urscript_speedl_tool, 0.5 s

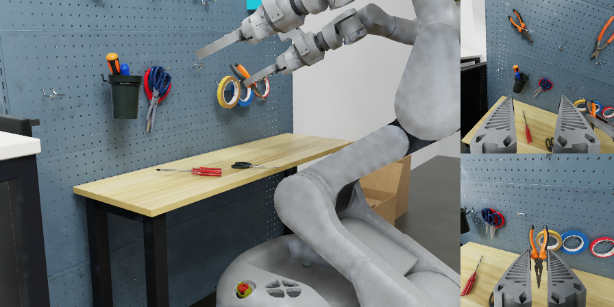R 66 101 1516, -78 46 43, 44 -9 89, 43. L -36 -4 1194, -73 35 58, 50 -30 81, 119. Camera 339, 0 21 98, 100 1 0

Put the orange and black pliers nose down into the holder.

speedl(in_tool([0.210, -0.081, 0.037, -0.15, 0.70, 0.10]), a=5) # right
rq_move(177) # right
speedl(in_tool([0.000, 0.000, 0.000, 0.00, 0.00, 0.00]), a=5) # left
rq_move(2) # left
